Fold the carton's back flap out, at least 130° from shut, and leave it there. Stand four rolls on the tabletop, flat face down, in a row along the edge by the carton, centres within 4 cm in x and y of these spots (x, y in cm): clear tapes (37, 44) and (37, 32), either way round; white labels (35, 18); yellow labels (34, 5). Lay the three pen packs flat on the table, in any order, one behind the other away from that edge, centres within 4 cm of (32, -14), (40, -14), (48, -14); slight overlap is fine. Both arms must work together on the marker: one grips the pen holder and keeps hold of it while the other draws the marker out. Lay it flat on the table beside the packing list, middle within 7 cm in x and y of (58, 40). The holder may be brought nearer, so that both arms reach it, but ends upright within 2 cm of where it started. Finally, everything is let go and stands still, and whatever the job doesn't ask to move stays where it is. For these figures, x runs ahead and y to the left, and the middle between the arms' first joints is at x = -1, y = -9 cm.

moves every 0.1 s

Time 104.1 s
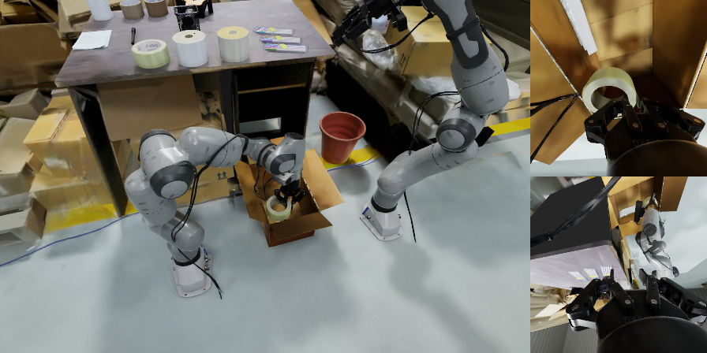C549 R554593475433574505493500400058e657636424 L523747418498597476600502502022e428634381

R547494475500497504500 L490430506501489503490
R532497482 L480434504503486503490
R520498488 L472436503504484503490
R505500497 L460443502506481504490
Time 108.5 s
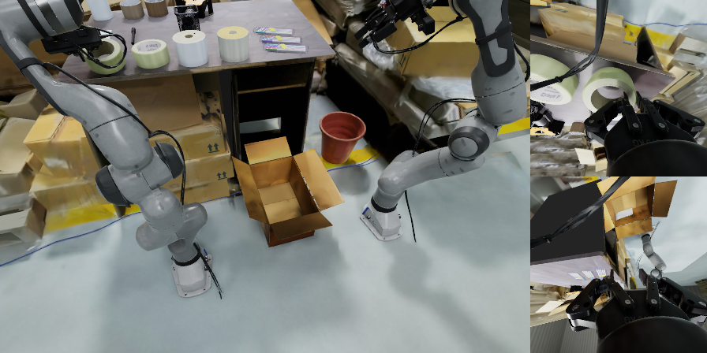C549 R569591467430571503495500400058e666640418 L361598458479587545410501456022e415633371

L498503503500500501514
L497505505
L496508506500500500511
L497507505
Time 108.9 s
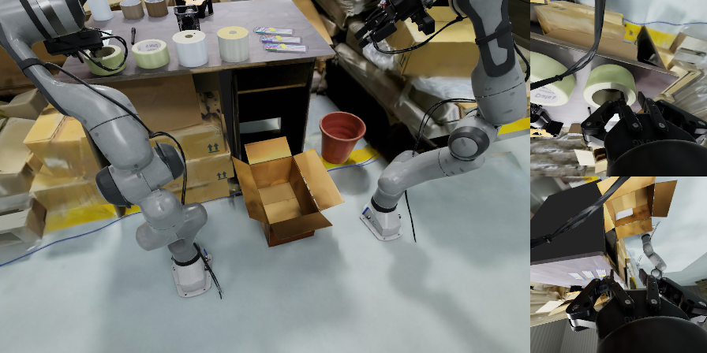C549 R569591467430571503495500400058e666640418 L360600461479587545410500456034e416633370

L499504502
hold
L501491497501500501500
L501482496503500502500
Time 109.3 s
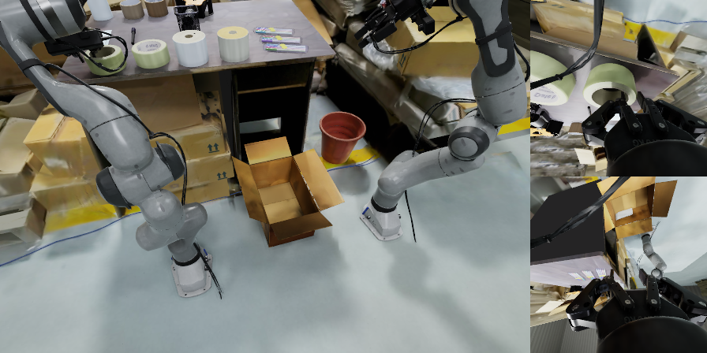C549 R569591467430571503495500400058e666640418 L360598460478586546410500456032e416634370

L506474487504500502500
L510473479505500502500
L517476465506500503510
L522481456507500503510
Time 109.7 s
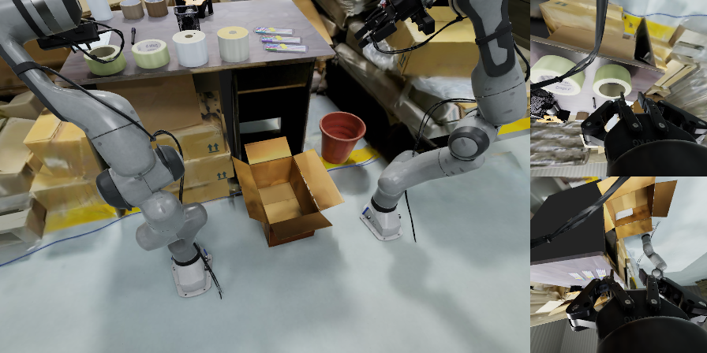C549 R569591467430571503495500400058e666640418 L366587450474581553410500456039e417634367

L521484455507501503519
L516484463507501504512
L509489479505501502516
L507492486504501502507
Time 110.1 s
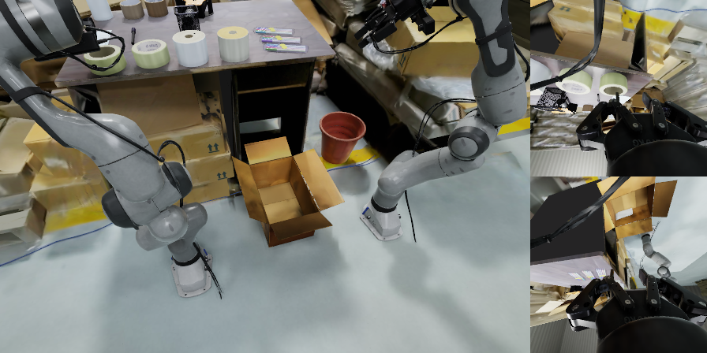C549 R569591467430571503495500400058e666640418 L372581435471574561410500457058e423637356

L503497494502501501506
L501500498
hold
hold
